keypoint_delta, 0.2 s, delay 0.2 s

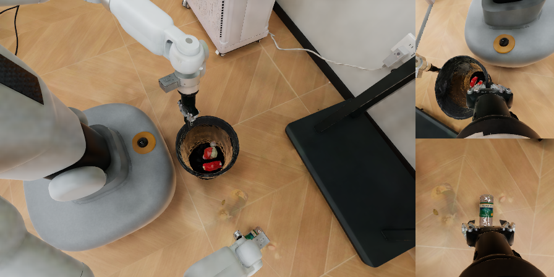R 171 1003 -140, 19 98 -4, 58 -15 -80, 91. L -74 736 310, -6 94 -34, -60 24 76, 12. Camera 1049, 0 94 34, 100 0 0

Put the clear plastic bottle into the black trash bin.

R502512500502500497497502504 L500500500507498491493503509
